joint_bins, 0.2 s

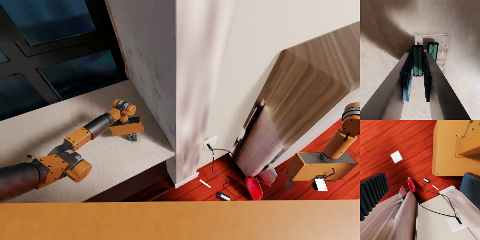R joints 140 -32 -138 -114 85 113 -131, 228 -429 254, -24 0 -97, -1 100 1, 88. L joints -125 -93 126 -41 -18 74 -37, 570 280 23, 0 0 -100, 18 -98 0, 12. Torso joints 195. Base. Camera 60 1 885, 59 0 -81, -1 -100 -1

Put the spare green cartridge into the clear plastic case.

128 128 128 128 128 128 128 255 128 128 128 129 128 127 128 0 128 128 128 128
